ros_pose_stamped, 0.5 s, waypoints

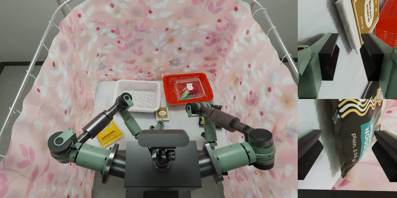R 293 -375 54, 81 -29 -51, 48 -18 86, 54. L 340 -32 35, 76 -36 -54, 49 -22 84, 24. Camera -183 29 1303, 50 2 -87, 0 -100 -3
right_pose: {position: {x: 0.2931, y: -0.3748, z: 0.0538}, orientation: {x: 0.713, y: 0.496, z: 0.286, w: 0.404}}
right_gripper: {position: 0.0543}
left_pose: {position: {x: 0.3403, y: -0.0322, z: 0.0353}, orientation: {x: 0.739, y: 0.473, z: 0.254, w: 0.406}}
left_gripper: {position: 0.0241}

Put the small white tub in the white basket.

right_gripper: {position: 0.0566}
left_pose: {position: {x: 0.3679, y: -0.0435, z: 0.0289}, orientation: {x: 0.742, y: 0.471, z: 0.253, w: 0.405}}
left_gripper: {position: 0.0237}
